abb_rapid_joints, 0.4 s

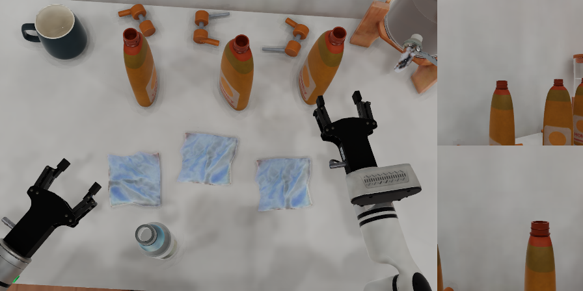R joints -23 129 -96 -82 131 23 -132, 430 -236 149, 98 14 -17, 14 -99 -1, 59. L joints -2 -83 173 61 -51 76 2, 296 202 155, 80 -60 -3, -60 -80 2, 59. Camera 150 -2 853, 28 -3 -96, -1 -100 3
T_ROB_R: MoveAbsJ [-22.6,129.3,-96.3,-82.2,131.4,23.0,-131.6], vmax, fine, tool0;
T_ROB_R: g_MoveTo 59.4;
T_ROB_L: MoveAbsJ [-1.6,-83.3,172.9,61.3,-50.6,76.2,2.2], vmax, fine, tool0;
T_ROB_L: g_MoveTo 59.4;

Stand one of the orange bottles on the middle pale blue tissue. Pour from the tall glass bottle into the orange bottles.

T_ROB_R: MoveAbsJ [-20.5,129.3,-96.8,-81.6,132.3,20.3,-132.2], vmax, fine, tool0;
T_ROB_L: MoveAbsJ [2.5,-78.5,175.3,57.7,-32.2,83.2,-1.3], vmax, fine, tool0;
